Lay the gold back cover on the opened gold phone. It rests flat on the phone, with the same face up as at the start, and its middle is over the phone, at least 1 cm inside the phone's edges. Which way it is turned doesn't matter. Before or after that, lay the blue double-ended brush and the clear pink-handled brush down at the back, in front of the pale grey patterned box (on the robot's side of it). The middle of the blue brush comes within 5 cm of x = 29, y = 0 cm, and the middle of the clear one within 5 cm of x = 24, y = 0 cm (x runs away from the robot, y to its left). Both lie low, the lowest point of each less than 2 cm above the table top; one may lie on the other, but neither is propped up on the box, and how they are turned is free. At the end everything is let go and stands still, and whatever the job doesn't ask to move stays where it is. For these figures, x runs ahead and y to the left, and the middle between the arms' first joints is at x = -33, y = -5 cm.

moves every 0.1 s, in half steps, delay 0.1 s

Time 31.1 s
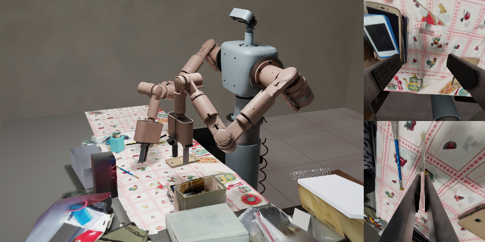C520 R456703667476593473562536570006e502642753 L503681634501600500449501586082e544640598

R485524477497510501496e493476489
R492518486e486478497
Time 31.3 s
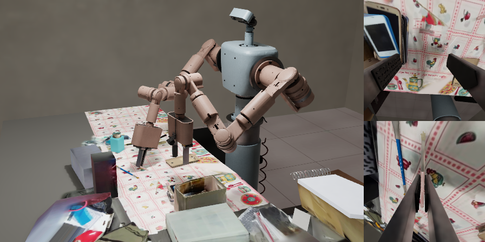C520 R455706664474593473565537566006e501639751 L503681634501600500449501586082e544640598

R493508495
hold
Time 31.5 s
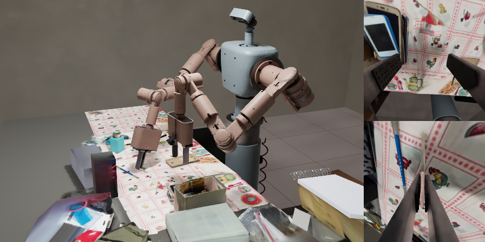C520 R454707664474593473564537567006e501638751 L503681634501600500449501586082e544640598

hold
hold
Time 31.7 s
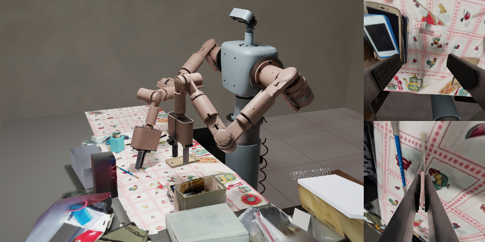C520 R454707664474593473564537567006e501638751 L503681634501600500449501586082e544640598

hold
R500498500500500500514
R500496500500500500511
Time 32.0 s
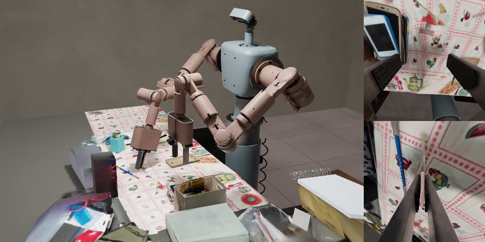C520 R454707664474593473564537567013e501637751 L503681634501600500449501586082e544640598

R506474513
R512452524
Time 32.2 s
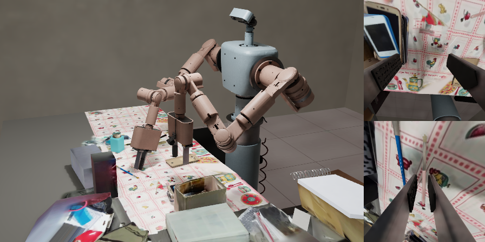C520 R455704664474593473564538567017e500638752 L503681634501600500449501586082e544640598

R512434554e462522550
R512422583e447524568
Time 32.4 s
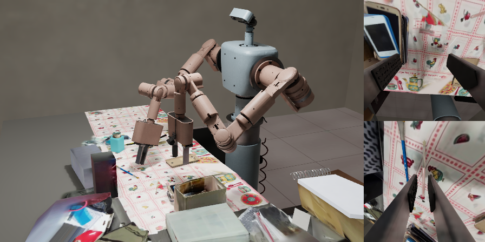C520 R457697669475593472565537566017e497640756 L503681634501600500449501586082e544640598

R499438600
R493456604
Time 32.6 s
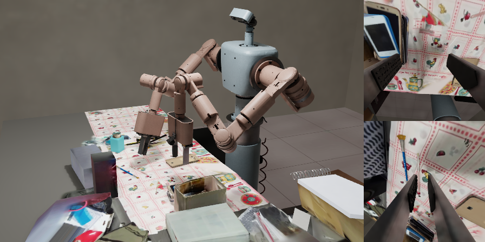C520 R457688682474593472564538567017e491644765 L503681634501600500449501586082e544640598

R492474589
R491484571
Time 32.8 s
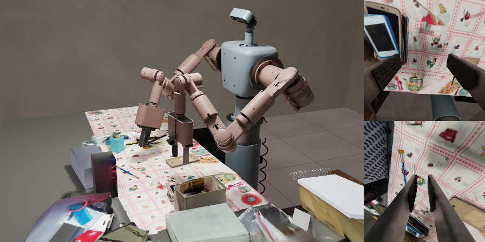C520 R457686689474593472564538567017e489646769 L503681634501600500449501586082e544640598

R494492538
R498500512
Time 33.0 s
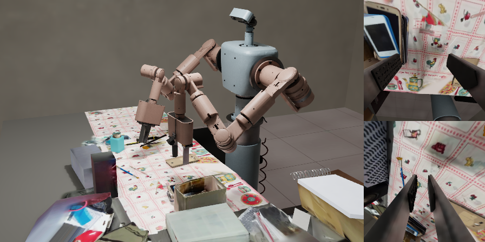C520 R456686694474593473564537567017e487647773 L503681634501600500449501586082e544640598

hold
hold
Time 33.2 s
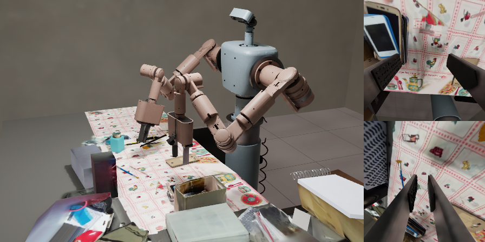C520 R456686694474593473564537567017e487647774 L503681634501600500449501586082e544640598

hold
hold
